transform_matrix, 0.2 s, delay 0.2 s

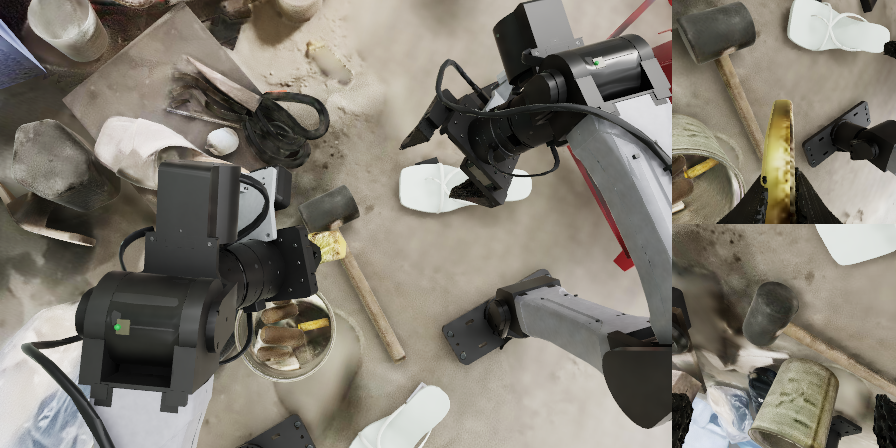R 240 -198 197, 18 48 -86, -87 -33 -37, 93. L 210 -3 263, -2 -53 -85, -35 -79 50, 12. Camera 147 -1 782, 15 -9 -99, -49 -87 0
right matrix: 0.464 -0.868 0.180 0.240 -0.811 -0.334 0.480 -0.198 -0.356 -0.368 -0.859 0.197; gripper: 0.093
left matrix: 0.936 -0.350 -0.025 0.210 -0.310 -0.791 -0.528 -0.003 0.165 0.502 -0.849 0.263; gripper: 0.012

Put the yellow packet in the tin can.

right matrix: 0.721 -0.676 0.152 0.234 -0.682 -0.652 0.332 -0.213 -0.126 -0.342 -0.931 0.188; gripper: 0.094
left matrix: 0.803 -0.588 0.097 0.154 -0.541 -0.788 -0.296 0.058 0.250 0.185 -0.950 0.264; gripper: 0.000
